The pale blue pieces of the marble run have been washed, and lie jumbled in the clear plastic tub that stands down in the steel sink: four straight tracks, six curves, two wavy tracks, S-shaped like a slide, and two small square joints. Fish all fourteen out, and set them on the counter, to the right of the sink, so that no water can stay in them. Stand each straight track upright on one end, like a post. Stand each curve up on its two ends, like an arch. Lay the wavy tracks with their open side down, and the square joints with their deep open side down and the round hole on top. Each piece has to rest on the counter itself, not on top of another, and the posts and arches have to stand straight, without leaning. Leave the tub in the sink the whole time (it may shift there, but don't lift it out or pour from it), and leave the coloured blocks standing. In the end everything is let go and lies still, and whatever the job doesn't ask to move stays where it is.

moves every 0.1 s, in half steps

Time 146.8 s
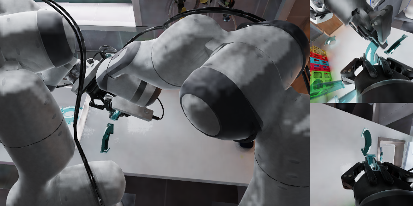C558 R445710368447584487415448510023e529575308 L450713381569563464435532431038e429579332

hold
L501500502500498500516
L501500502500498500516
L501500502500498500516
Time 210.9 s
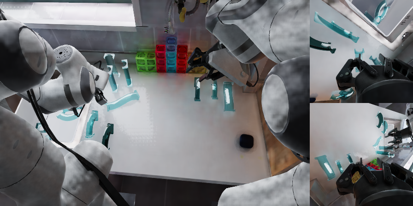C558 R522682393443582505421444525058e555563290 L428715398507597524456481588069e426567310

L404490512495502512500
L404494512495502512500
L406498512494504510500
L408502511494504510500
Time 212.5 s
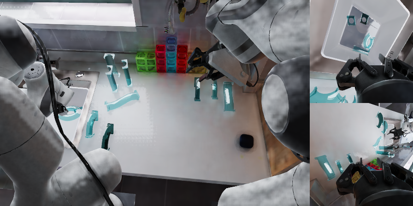C558 R522682393443582505421444525058e555563290 L382733397487597522472475593069e413581327

L445598495485512521500
L440598492484512523500
L433600490480512526500
L430602486478512527500
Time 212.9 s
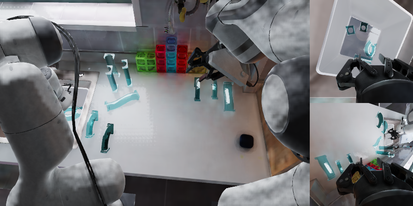C558 R522682393443582505421444525058e555563290 L373742396476596516480479596069e420589340

L430600486477512527500
L427598485477512527500
L431592484478512525500
L435586483477510523500
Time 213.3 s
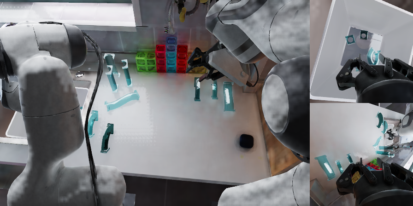C558 R522682393443582505421444525058e555563290 L364751395465593509489486598069e427599350

L445576482481508520500
L450568479482506517500
L456560477483504515500
L462554477485502513500
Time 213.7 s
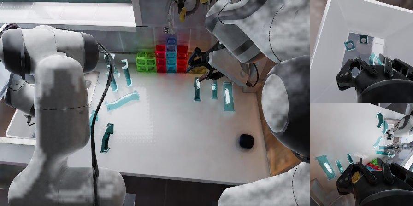C558 R522682393443582505421444525058e555563290 L359757395458590506494491599069e431607356

L466550476485500513500
L470546473484498511500
L472544473486498510500
L473544472486498510500
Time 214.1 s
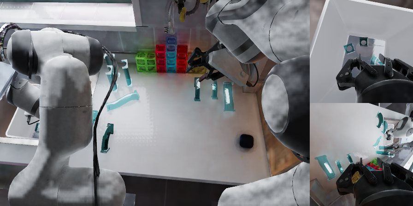C558 R522682393443582505421444525058e555563290 L356759396454589503496494600069e432611358

L473544470486498510500
L475544470486498508500
L479540470488498508500
L484536471489496505500
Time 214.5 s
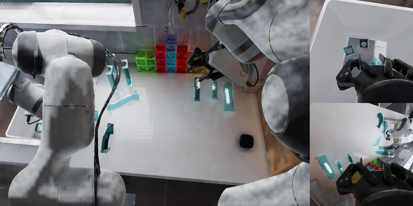C558 R522682393443582505421444525058e555563290 L354761395452588502497496600069e433614359

L486534471491496505500
L490532472492496502500
L489530470492496502500
L491530469492496502500
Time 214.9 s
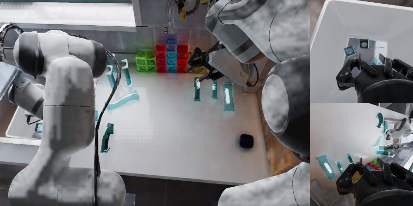C558 R522682393443582505421444525058e555563290 L353762394451587501497498600069e433615359

L493528475492496502500
L494520485
L496512495
hold
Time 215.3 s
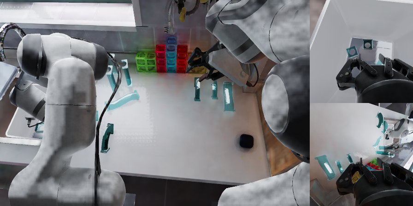C558 R522682393443582505421444525058e555563290 L352765392450586497495500600069e434618360

hold
L504498501
L504498499
L504498499
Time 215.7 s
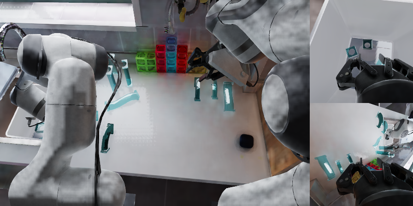C558 R522682393443582505421444525058e555563290 L352765392450586497496501600069e433618361

L504496499
L502496499
L502494499
L502494499
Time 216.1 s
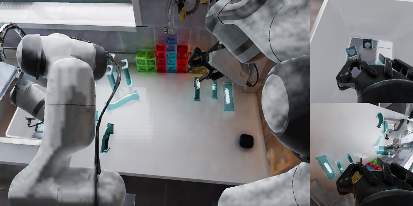C558 R522682393443582505421444525058e555563290 L352765392450587497496501600069e433618360

L504494499
L504494499
L503496497
L503498495
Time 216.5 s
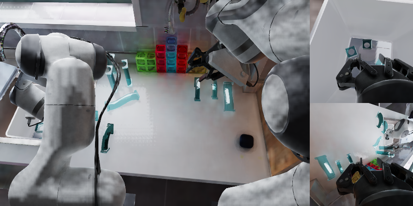C558 R522682393443582505421444525058e555563290 L352765393450587498495500600069e433618360

L503500495
L502500493
L503500495
hold
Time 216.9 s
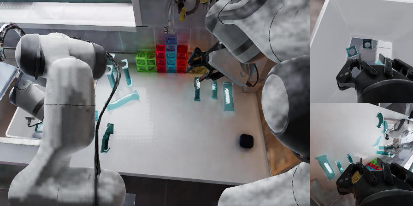C558 R522682393443582505421444525058e555563290 L352765392450587497495501600069e432618360

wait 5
L477512498
L454526498
L441536498
L434546502
